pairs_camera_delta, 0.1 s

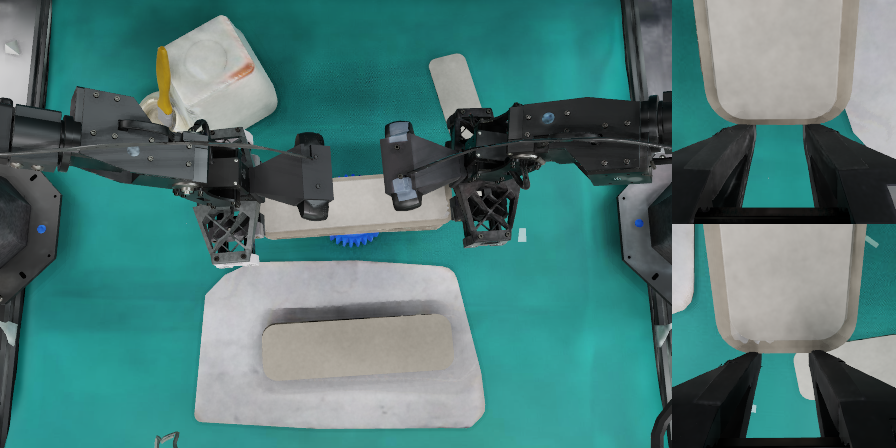R 151 -35 735, -10 21 97, -8 -97 21, 25. L -106 -15 731, 12 19 97, 7 98 -20, 24. Camera 811, 0 -20 -98

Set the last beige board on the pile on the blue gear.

R: position x=-10 y=-5 z=+1 rotation rx=+0.5 ry=-2.6 rz=+2.2 grip=-1 | L: position x=+6 y=-7 z=+11 rotation rx=-0.5 ry=+1.5 rz=+0.2 grip=-1
